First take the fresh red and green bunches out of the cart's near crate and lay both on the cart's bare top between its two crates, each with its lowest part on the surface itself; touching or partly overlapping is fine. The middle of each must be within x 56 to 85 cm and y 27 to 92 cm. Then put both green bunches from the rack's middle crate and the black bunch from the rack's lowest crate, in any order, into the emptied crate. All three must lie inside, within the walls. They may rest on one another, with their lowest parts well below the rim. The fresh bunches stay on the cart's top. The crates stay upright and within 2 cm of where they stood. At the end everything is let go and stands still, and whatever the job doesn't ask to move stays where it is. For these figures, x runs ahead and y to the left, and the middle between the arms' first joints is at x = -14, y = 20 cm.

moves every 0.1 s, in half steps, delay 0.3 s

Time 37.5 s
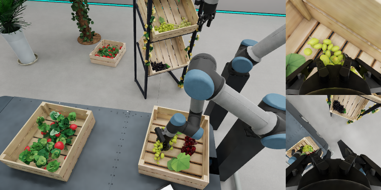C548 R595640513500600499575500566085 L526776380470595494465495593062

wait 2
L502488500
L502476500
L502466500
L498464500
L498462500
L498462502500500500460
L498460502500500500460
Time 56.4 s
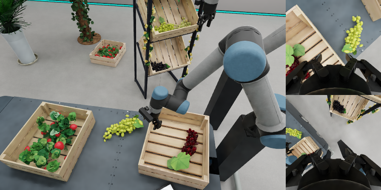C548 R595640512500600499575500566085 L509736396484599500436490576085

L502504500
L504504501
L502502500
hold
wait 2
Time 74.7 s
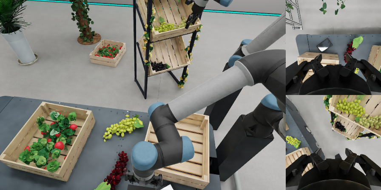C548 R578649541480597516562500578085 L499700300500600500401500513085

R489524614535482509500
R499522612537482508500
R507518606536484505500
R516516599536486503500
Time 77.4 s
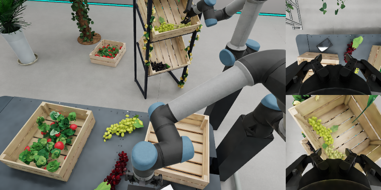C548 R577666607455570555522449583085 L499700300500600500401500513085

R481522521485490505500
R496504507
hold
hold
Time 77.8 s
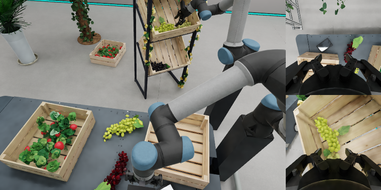C548 R567678616443578524504473596085 L499700300500600500401500513085

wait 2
R491508504
R484516507
R478524508
R480524508
R480524506500500502500
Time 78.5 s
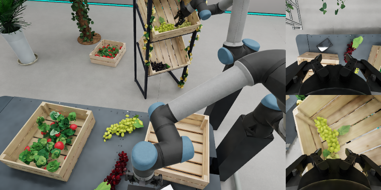C548 R566680617443579523503474597085 L499700300500600500401500513085

R482522507
R485516505
R485514503
R487514503
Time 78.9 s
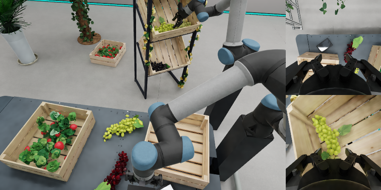C548 R563684618442578523504474597085 L499700300500600500401500513085

R485514503
R487514503
R487512501
R489512502
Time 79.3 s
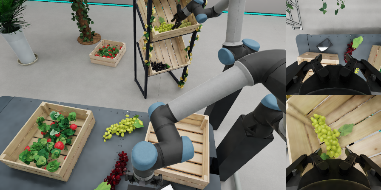C548 R561686619442578523504474597085 L499700300500600500401500513085

R491508502
R491508502
R491508502
R491508502
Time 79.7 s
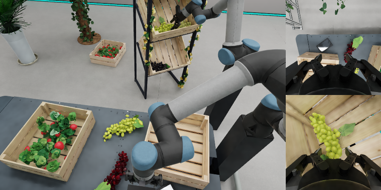C548 R559689620442578523504474597085 L499700300500600500401500513085

R491506502
R494506501
R494506501
R494506501
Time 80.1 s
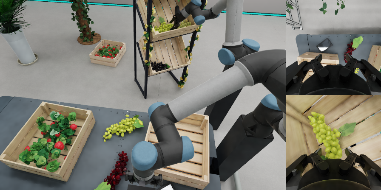C548 R558690620442578523504474597085 L499700300500600500401500513085

R494506501
R494506501
R494504501
R492504500
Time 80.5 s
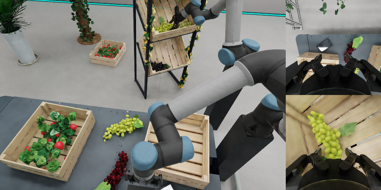C548 R558691621442578523504474597085 L499700300500600500401500513085

R494504499
R494506499
R494506501
R494506501
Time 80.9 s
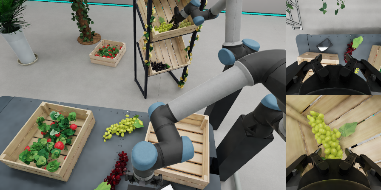C548 R557691621442578523504474597085 L499700300500600500401500513085

R494504499
R496502499
R496502499
hold
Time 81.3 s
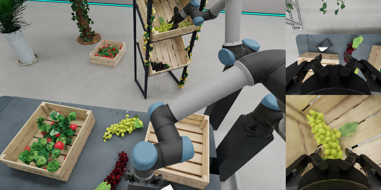C548 R556692621442578523504474597085 L499700300500600500401500513085

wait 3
R500500500500500500460
R500500500500500500460
R500500500500500500460
R500500500500500500460
R500500500500500500460
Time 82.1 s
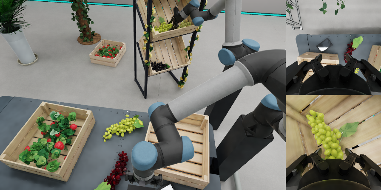C548 R556692621442578523504474597077 L499700300500600500401500513085

R500500500500500500460
R500500500500500500460
R500500500500500500460
hold
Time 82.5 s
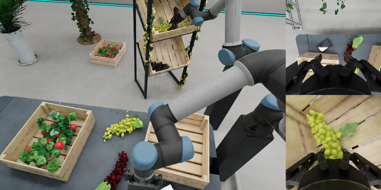C548 R556692621442578523504474597055 L499700300500600500401500513085

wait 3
R501490504502498502490
R502478509503498505490
R503470515505498507490
R503466515506498509490
R505464517506498509490
R505462517506498509490
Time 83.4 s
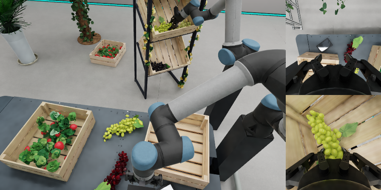C548 R556691622441577523503473596055 L499700300500600500401500513085

R505462517507498507490
R505464515507498507490
R511466504505500505490
R517468495
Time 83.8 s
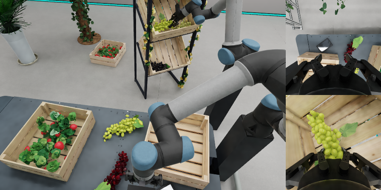C548 R556685624436573525503471596055 L499700300500600500401500513085

R521470488
R521470488
R523472486
R523472486
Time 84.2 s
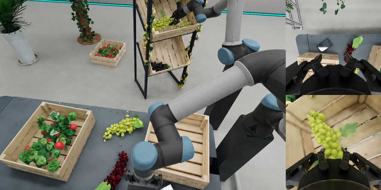C548 R558680624434571526504469595055 L499700300500600500401500513085

R524474484
R521476486
R514484491
R509492496
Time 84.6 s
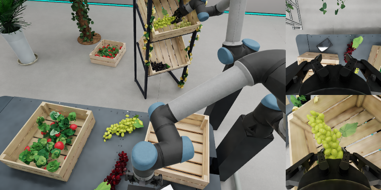C548 R561676622434571526504468595055 L499700300500600500401500513085

R504498499
R504498499
R502498498
R502498498
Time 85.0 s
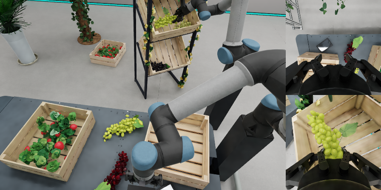C548 R563674621434571526504468595055 L499700300500600500401500513085

R502498500
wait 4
R503496495504498503490
R507490477511492508490
R514478452521484517490
R521466427532476523490
R527456408539472528490
R528452395543470527490
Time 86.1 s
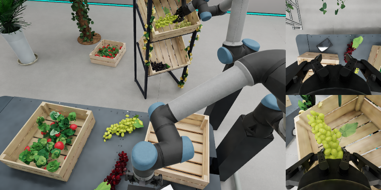C548 R564672618431567527502465594055 L499700300500600500401500513085

R526454393542474525490
R521460406535478517490
R515474436524486511490
R506486471511494504490
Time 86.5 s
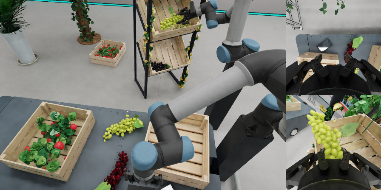C548 R568665602417548528495444582055 L499700300500600500401500513085

R502498492
hold
hold
hold
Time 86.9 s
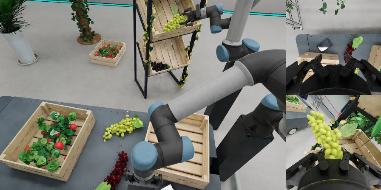C548 R571660591412539527493432573055 L499700300500600500401500513085

hold
R496504497
R482510488494498499490
R463520472486496499490
R440530453478492496490
R424540433473490494490
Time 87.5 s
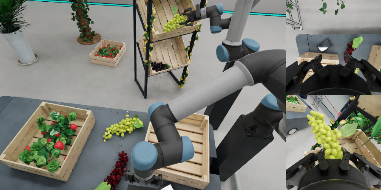C548 R570660591412539527493433573055 L499700300500600500401500513085

R408550413468490489490
R398560391464490488490
R390568369460488484490
R389576346459486479490
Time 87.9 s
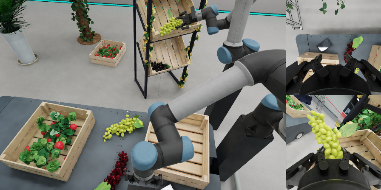C548 R562665584412543519489441580055 L499700300500600500401500513085

R389582324461488473490
R398588303463488470490
R410592283464490466490
R428596267468490465490
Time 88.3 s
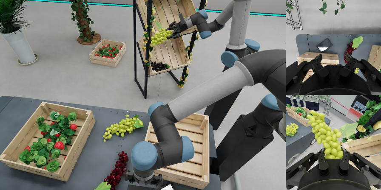C548 R541678558417556499476466591055 L499700300500600500401500513085

R449598255473490462490
R471600247479490461490
R491600245484492460490
R514598246490494461490
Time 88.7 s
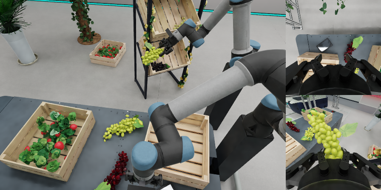C548 R526695519431570481466492594054 L499700300500600500401500513085

R534594256496496462490
R554590266499496465490
R567584283502496470490
R578578302505496475490
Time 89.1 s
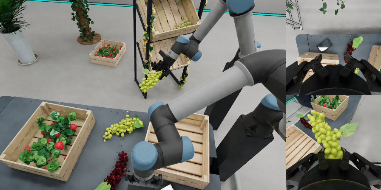C548 R525712473450582471462510592054 L499700300500600500401500513085

R581570325509496477490
R582562350510498482490
R577552377509498486490
R565542403508498489490
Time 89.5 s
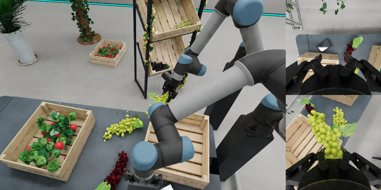C548 R537727436467590472463515592054 L499700300500600500401500513085

R549532431506498493490
R531520457
R514510480
R504504493
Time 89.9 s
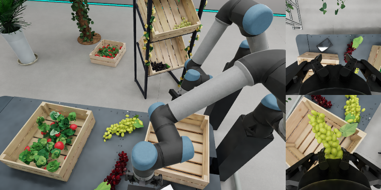C548 R550736414475594476463513592054 L499700300500600500401500513085

hold
hold
hold
hold
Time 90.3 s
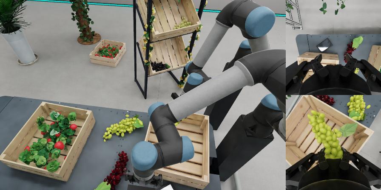C548 R553737411476594477463513592054 L499700300500600500401500513085

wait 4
R491512486498502500490
R469548451494508499490
R448596406486514499490
R443640372478518499490
R457662364476518499490
R478654381478516498490
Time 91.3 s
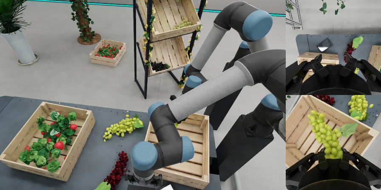C548 R550743405476594476465515593054 L499700300500600500401500513085

R494610419484512497490
R502552462493506496490
R502514490
hold
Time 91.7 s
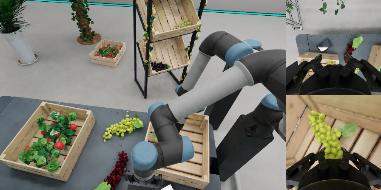C548 R543769383473590466475528593054 L499700300500600500401500513085

hold
hold
hold
R498496500500500500531
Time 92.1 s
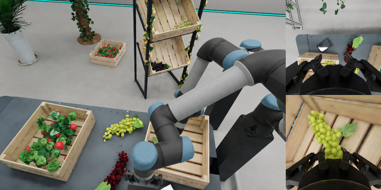C548 R543773380474590465477530593054 L499700300500600500401500513085

R500496500500500500531
R500494502500500502531
R500494502500500502524
R503484505500500500511
R504474509
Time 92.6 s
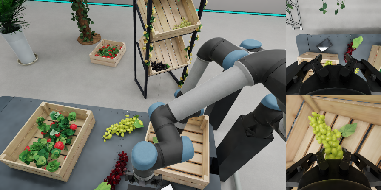C548 R543773380474590465477530593067 L499700300500600500401500513085

R508466512
R507466514
R507468514
R507468514
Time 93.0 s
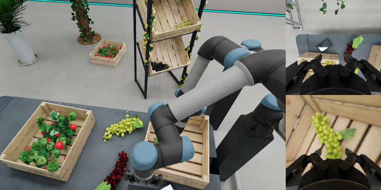C548 R544770381474590464477530593085 L499700300500600500401500513085

R504476511
R503488507
R499496504
R499500504
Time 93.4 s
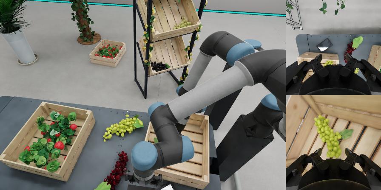C548 R545765383474590464477530593085 L499700300500600500401500513085

R499500504
R499500504
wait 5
R497492505
R486474520503504505500
R469444543506508509500
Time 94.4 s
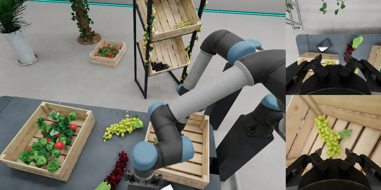C548 R545764383474590465477530593085 L499700300500600500401500513085

R453410568511514515500
R444380593515518517500
R441354617520522521500
R444334642524526523500
R454316664525528526500
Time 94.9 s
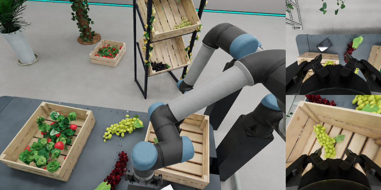C548 R539753392467589470481524595085 L499700300500600500401500513085

R472304684527532528500
R495298701529536528500
R521296715533540527500
R548298722534542525500
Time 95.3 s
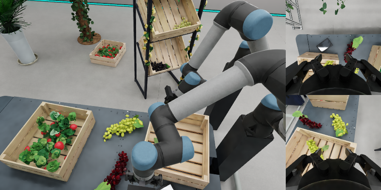C548 R530723418451586490494508599085 L499700300500600500401500513085

R577304722536542526500
R604318718534544523500
R627334708534544523500
R646352694532546521500
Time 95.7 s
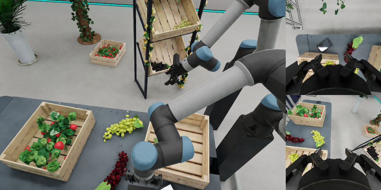C548 R535686456438576520519489598085 L499700300500600500401500513085

R660372676533544519500
R666392655531544517500
R666412634528542514500
R659430610526540512500
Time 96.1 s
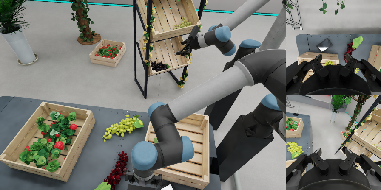C548 R558657493439559552547475584085 L499700300500600500401500513085

R649448590523536509500
R629462569519530508500
R606474552515524507500
R578484537511518504500
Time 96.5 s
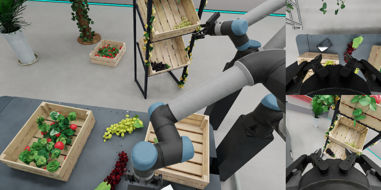C548 R588641516451543576569467564085 L499700300500600500401500513085

R548492522508512502500
R520498510502506500500
R505500503
hold
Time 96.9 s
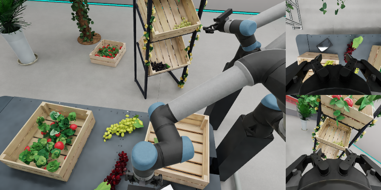C548 R606636525461534586579464550085 L499700300500600500401500513085

hold
hold
hold
R493502503
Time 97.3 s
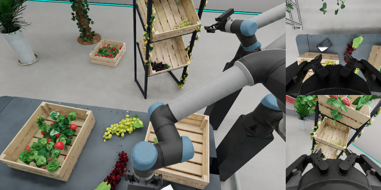C548 R608636526462533586580464548085 L499700300500600500401500513085

R479508514494504499500
R457516530486508499500
R436524552478514499500
R421536574471518500500
R414548599465522501500
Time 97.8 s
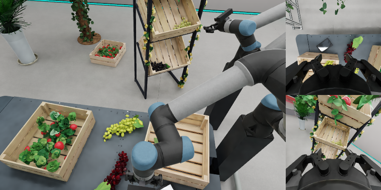C548 R606637527463534586580464548085 L499700300500600500401500513085

R413558623458526506500
R418568649453532509500
R432576670450536512500
R451582686450540516500
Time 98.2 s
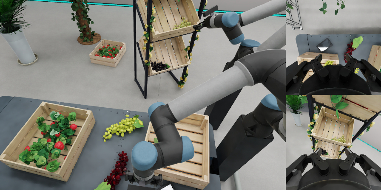C548 R592644541473551582586474544085 L499700300500600500401500513085

R474584695450542522500
R496584697452544527500
R518582692454542527500
R533574678457540528500
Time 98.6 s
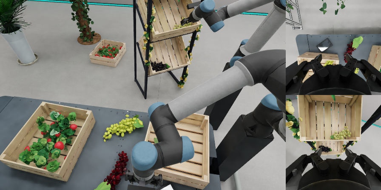C548 R581656567484570569594490532085 L499700300500600500401500513085

R542566660464538527500
R544552632472532525500
R541540600480524518500
R528524561487514512500
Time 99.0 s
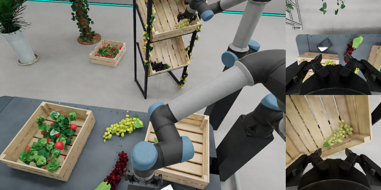C548 R584673605487587548599514502085 L499700300500600500401500513085

R513512527495508505500
R502502509
R498500502
hold
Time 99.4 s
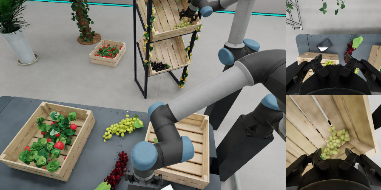C548 R591679621483590539596524486085 L499700300500600500401500513085

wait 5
R497510505
R494520509
R493530513
R494528511
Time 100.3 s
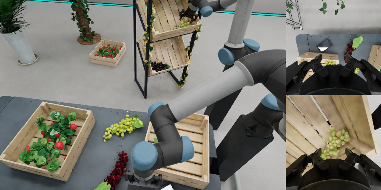C548 R591680622483590539596524485085 L499700300500600500401500513085

R494526511
R494522511
R496516509
R496514507
